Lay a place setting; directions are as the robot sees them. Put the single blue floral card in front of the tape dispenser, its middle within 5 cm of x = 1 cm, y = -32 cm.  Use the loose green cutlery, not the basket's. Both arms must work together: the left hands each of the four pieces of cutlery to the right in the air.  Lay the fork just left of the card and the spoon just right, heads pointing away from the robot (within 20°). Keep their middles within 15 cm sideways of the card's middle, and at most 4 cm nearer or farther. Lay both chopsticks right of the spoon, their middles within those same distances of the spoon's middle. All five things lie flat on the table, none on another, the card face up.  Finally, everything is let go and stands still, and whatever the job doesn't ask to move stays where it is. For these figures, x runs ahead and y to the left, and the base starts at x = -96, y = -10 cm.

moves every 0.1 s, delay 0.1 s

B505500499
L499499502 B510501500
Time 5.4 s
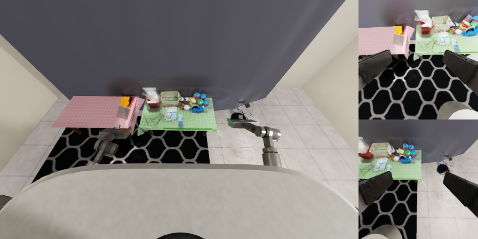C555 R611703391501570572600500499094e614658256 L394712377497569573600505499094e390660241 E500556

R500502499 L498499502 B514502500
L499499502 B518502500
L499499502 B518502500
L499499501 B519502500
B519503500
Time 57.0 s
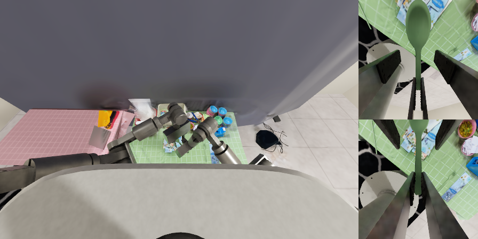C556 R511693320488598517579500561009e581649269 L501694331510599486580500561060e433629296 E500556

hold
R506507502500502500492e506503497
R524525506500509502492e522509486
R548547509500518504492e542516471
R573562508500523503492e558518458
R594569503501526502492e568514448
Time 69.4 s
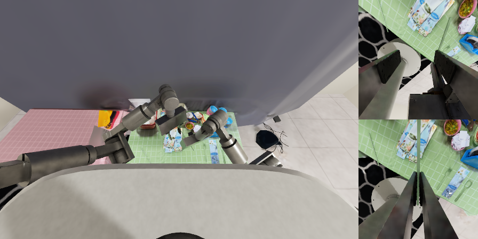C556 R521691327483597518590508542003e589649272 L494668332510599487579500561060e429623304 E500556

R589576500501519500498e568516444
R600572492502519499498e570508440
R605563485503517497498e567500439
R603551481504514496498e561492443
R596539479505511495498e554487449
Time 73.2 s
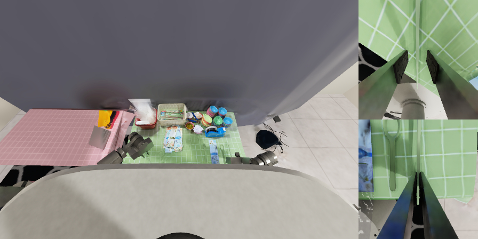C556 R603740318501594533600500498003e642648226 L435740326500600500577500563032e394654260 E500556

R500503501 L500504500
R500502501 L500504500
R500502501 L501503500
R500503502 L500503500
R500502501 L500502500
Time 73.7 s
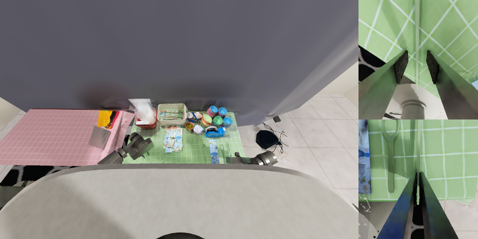C556 R603741319501594533600500498003e641649226 L435741326500600500577500563032e395654260 E500556

R500502500 L500502500
R500503500 L500504499
R500503500 L500504499
R499503500 L500503500
R500503500 L500503500
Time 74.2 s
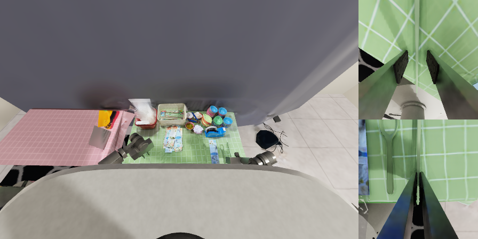C556 R603742319501594533600500498003e641649227 L435743326500600500577500563032e395654260 E500556

R500502501 L500504500
R500502501 L500504500
R500502500 L500502500
R500500500 L500500500
hold
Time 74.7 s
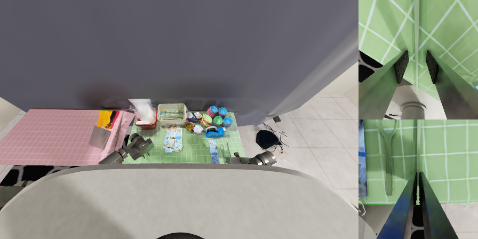C556 R603743319501594533600500498003e641649227 L435744326500600499578500563031e395654260 E500556

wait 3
R500501500500500500540 L500500500500500500470
R500501500500500500540 L500500500500500500470
R500500500500500500525 L500500500500500500489
hold
R494485500500499500500 L504489501
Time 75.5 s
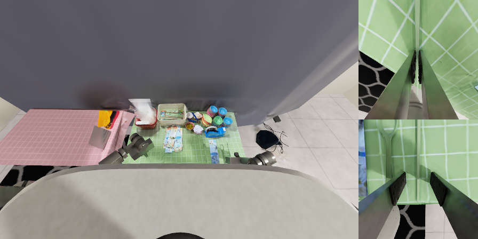C556 R603743319501594533600500498044e641649227 L435744326500600500578500563004e395654261 E500556

R488469500499497500500 L508477502
R473467499499494500500 L519473504498500499498
R460470499499492499500 L528472508
R456470499498491499500 L531471510499501498498
R454470499498491500500 L531471509498501498498
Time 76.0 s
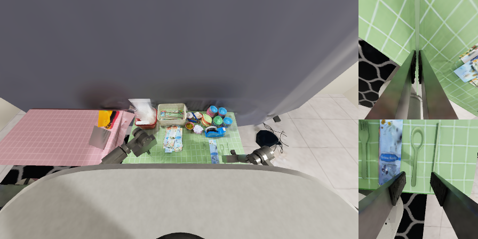C556 R590728319499595531600499508044e637650231 L443731328500600498578501563004e401653265 E500556

R454469500499491500500 L531471509498500498498
R454470500499491500500 L531471509
R454470499498492500500 L531471509499501498498e516488524
R454469499499492499500 L532471509498501498498e514486527
R453469500499491500500 L530471510498501499498
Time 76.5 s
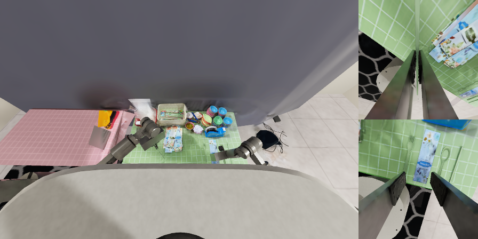C556 R565712318495596527597499524044e624654244 L460716333504600495578500562003e411648275 E500556

R454470500498491500500 L530470510498501499498
R454469500499491500500 L531470509498500498498
R454469499499491500500 L532471509e513481526
R454469499498491499500 L532471509499501498498e510478529
R454469499498491499500 L530470509498501498498
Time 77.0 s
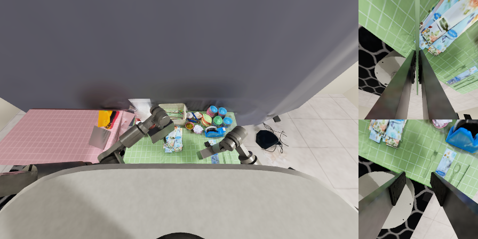C556 R541695317491597523591499540044e604654260 L477700337506599491579501562003e422638288 E500556

R454469500499491500500 L530470509
R453469500499491500500 L531471509499501498498e515473526
R458468500499491500500 L527473508498501498498e507473527
R465467499499491500500 L522474507
R479469502499493500500 L520468493499501499498
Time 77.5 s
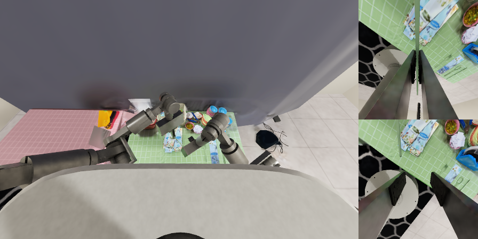C556 R518679316489598518583499555044e583647275 L492685342509599488579500561003e429626300 E500556

R490471507499495500500 L520460481e505488510
R494473508 L518460478e503487511
R495473508 L516460478
R496485504 L509477487
R498496502e501497506 L503495496
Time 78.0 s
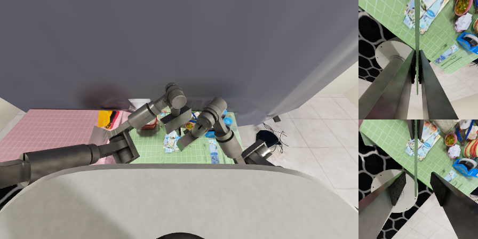C556 R513664319488598517580499561044e574639285 L501666333510599487579500561003e435619304 E500556

Re503499504
hold
hold
R500501500500500500460
R500502500500500500460
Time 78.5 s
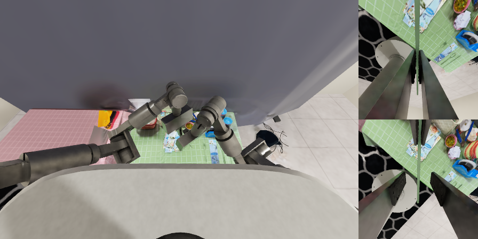C556 R512663319488598516579500561034e573638286 L502665332510599487580500560003e436619304 E500556

R500501500500500500476
hold
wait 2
L500499501500500500540
L500499500500500500540
L500500500500500500540
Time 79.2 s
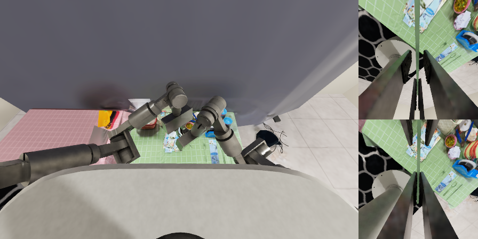C556 R512664319488598516579500561003e573638286 L502665332510599487580500560031e436619304 E500556

L500500500499500500519e494497506
L500500500500500500505e494497506
hold
hold
hold
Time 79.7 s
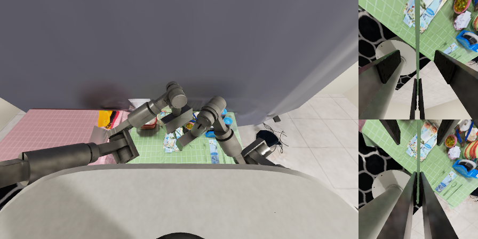C556 R512664319488598516579500561003e574639286 L502665332510599487580500560060e435618305 E500556

hold
R502504501500501501499e503502498
R506513505499503502499e510507494
R512525509498506503499e520513488
R520537512498510504499e530518482
R529548513498512504499e538521474
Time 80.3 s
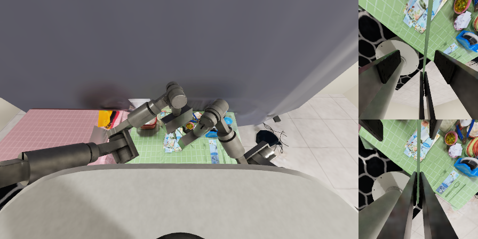C556 R515671322485598516583503556003e580642282 L502665332510599487580500560060e434618306 E500556

R540558513498514504499e546523467
R551564511499515503499e552522460
R562568508500516502499e557518454
R572569501501517501499e559514449
R582566495501516500499e560507446
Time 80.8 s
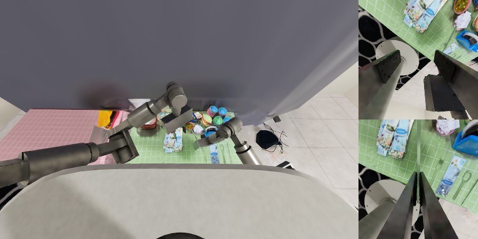C556 R541703329483597520595510531003e606652263 L502665332510599487580500560060e434618306 E500556

R587561489502515499499e558501445
R592555485503514496499e556494446
R591546481504512495499e552489450
R586535480504509495499e547485454
R577526479503507495499e540483461
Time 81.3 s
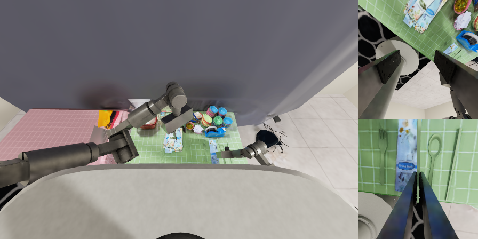C556 R586732323493596529600505507003e635651236 L502665332510599487580500560060e434618306 E500556

R564518481503506496499e532484469
R547511486503504497499e523487477
R527506491502502498499e513492487
R510502497e505497496
R502501500
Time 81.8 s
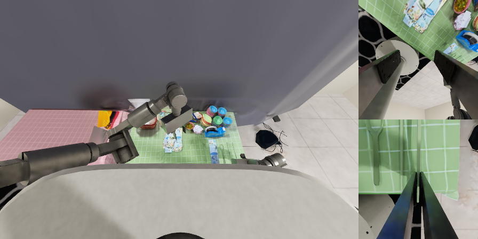C556 R612739316501594533600499499003e648645223 L502665332510599487580500560060e434618306 E500556

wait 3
R500501501
R500501502
R500501503
R500502503
R500502503
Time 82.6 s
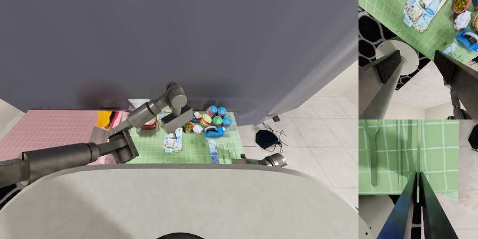C556 R612740316501594533600499498003e648645223 L502665332510599487580500560060e434618306 E500556

R500502503
R500502503
R500502503
R500502503
R500502502
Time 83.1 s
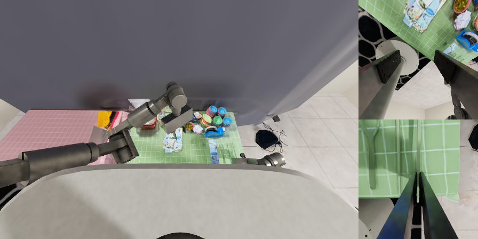C556 R613740318501594533600500498003e648645224 L502665332510599487580500560060e434618306 E500556

R499503502
R499503502
R500503502
R500503502
R500503502
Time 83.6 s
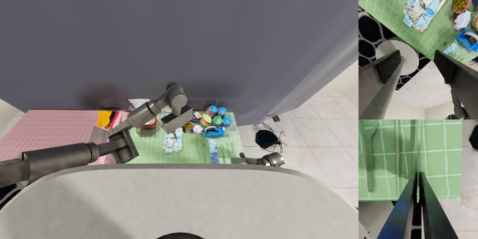C556 R613742319501594533600500498003e647646225 L502665332510599487580500560060e434618306 E500556

R500503502
R499503502
R499502501
hold
hold
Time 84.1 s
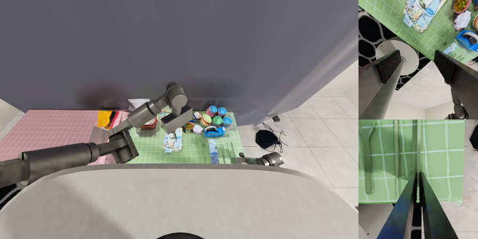C556 R612743319501594533600500498003e647646226 L502665332510599487580500560060e434618306 E500556

hold
hold
R500500500500500500535
R500500500500500500535
R499501500500500500518
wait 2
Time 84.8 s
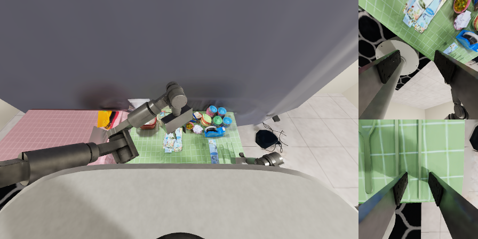C556 R612743319501594533600499499037e647646226 L502665332510599487580500560060e434618306 E500556

hold
R496478499
R492456499
R484453498
R477456497
R474456497
R473456497
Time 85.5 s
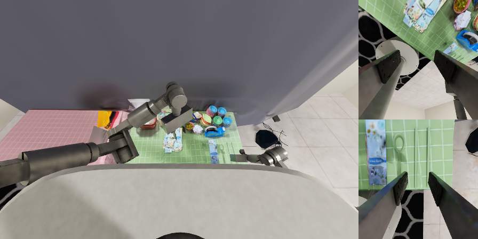C556 R603722318501594533600499499037e646646227 L502665332510599487580500560060e434618306 E500556

R473456497
R473456497
R485475499
R497495501
hold
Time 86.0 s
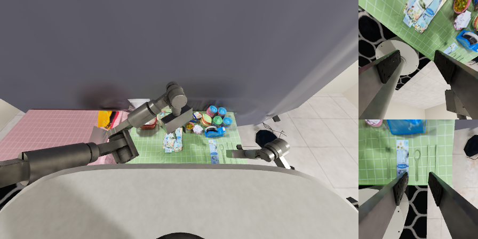C556 R591702317500594534600500499037e640649235 L501665332510599487580500560060e434618306 E500556

hold
hold
hold
hold
hold
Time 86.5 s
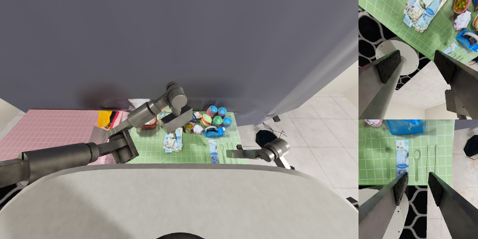C556 R591703317500594534600500499037e640649235 L502665332510599487580500560060e434618306 E500556

hold
hold
hold
hold
hold
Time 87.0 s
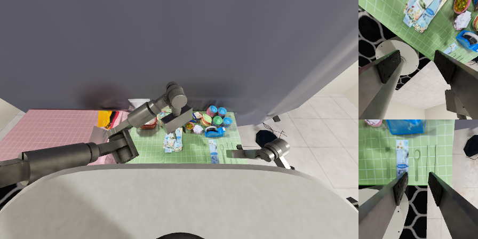C556 R591703317500594534600500499037e640649234 L502665332510599487580500560060e434618306 E500556

hold
hold
hold
hold
hold
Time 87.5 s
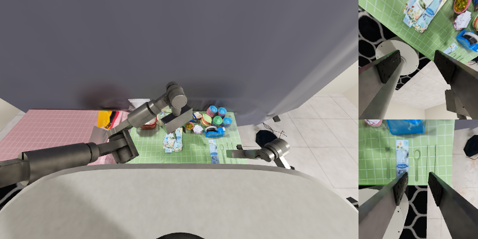C556 R591703317500594534600500499037e640649234 L502665332510599487580500560060e434618306 E500556

done
